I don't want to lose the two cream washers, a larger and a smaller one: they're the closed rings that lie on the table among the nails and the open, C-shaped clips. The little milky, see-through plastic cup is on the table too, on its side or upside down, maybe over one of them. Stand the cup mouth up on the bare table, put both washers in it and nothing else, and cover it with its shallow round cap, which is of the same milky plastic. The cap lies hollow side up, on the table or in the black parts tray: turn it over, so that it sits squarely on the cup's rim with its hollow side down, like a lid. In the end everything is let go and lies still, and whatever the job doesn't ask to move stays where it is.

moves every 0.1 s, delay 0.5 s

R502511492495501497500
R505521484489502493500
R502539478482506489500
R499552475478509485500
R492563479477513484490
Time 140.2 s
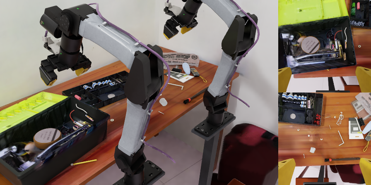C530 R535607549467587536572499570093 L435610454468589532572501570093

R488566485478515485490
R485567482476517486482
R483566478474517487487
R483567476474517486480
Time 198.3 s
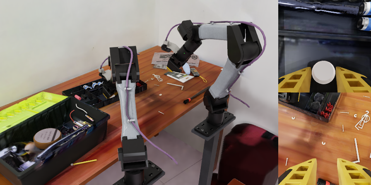C530 R532647550449581528547500588026 L462682547471591531574500567032

R439486487492488535505 L504439495529485472500
R440481485492486535505 L507450497531485468500
R443475479492484535508 L510453496532487466500
R446471475492481535505 L513449497534488465500
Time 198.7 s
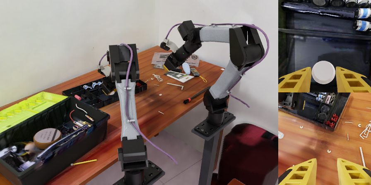C530 R524645547434571525543508590026 L462671545476591534572493569032

R451471470492478532508 L513441497535490464500
R455471466492476530505 L514435497536492464500
R460472461492473528508 L515432493536495463500
R464473457492471526505 L517433488535498462500
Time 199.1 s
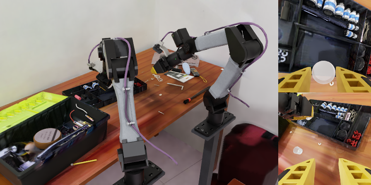C530 R508646542415551512530527591033 L461664538492587549553462576032

R469470456494469524508 L520432480533502462500
R472466456496468523505 L522431474533506462500
R478470456498470519500 L525430468531511464500
R481474458499472517500 L527430464529514467500
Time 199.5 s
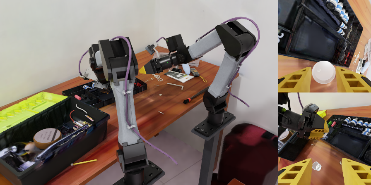C530 R493642532404524487499543590044 L463658530514569571519428567032

R481476469501481514500 L527434466525516473500
R480479480501488511500 L527440467522517478500
R484483488501494508500 L523448475519515485500
R487487493501497506500 L519456480515512490500
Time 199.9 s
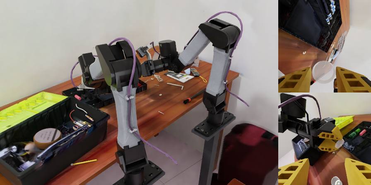C530 R485639522407507463471549582050 L465651521531547583489415552032

R493497495500499502500 L513471490511509495500
R497504495499499500500 L509483496507507499500
R497505497 L506486497506506501500
R497505497 L505489498504505501500
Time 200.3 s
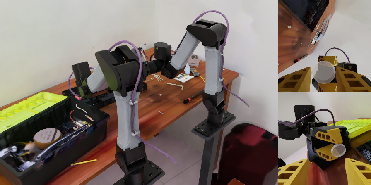C530 R480634514414498450454546576050 L470642511547522586469413539032

R497506498 L504489498504504501500
R497506498 L504489499504503501500
R497506497 L504489499504503501500
R497506498 L503489499504503501500
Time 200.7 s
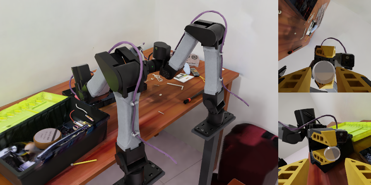C530 R479633513414496449453545576050 L472639510552515584466413536032

R497506498 L503489499504503501500
R497506497 L504490499503503501500
R497506497 L504489498503503501500
R497506497 L504489498503503501500
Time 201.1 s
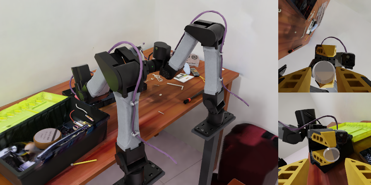C530 R479633513414496449452544576050 L472639510553515584467413536032

R497506498 L504489498503503501500
R497506498 L504489498503503501500
R498505498 L504489498503503501500
R498503498 L503490499503502501500
R498503498 L502490499503502501500
R498503498 L501491500503501501500
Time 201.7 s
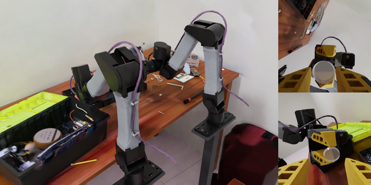C530 R479634513414496448452545576050 L472639510553515584467413536032

R498503499 L501491500503501501500
R498503499 L500491500503500501500
R498503499 L500491501503500501500
R498503499 L500492501
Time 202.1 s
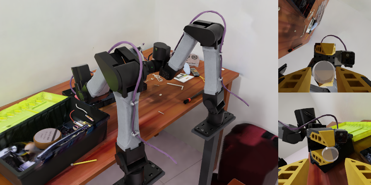C530 R479634513415496448452545575050 L473638509554514583467413536032

R499503499 L500492500
R499503500 L500492500
R499503500 L500493500
R499503500 L500493500
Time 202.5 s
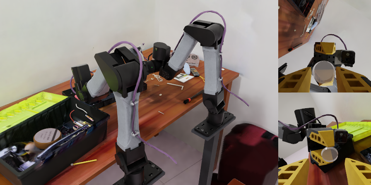C530 R479634513415496448452545575050 L473638509555514583467413536032

R499503500 L500493500
R499503500 L500493500
R499503500 L500493500
R499502500 L500493500
L500494500
L500495500
L500496500
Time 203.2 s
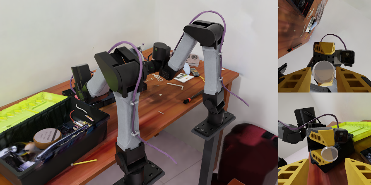C530 R479634512415496448452545575050 L473638509555513583467412536032

L500496500
L500496500
L500496500
L500496500
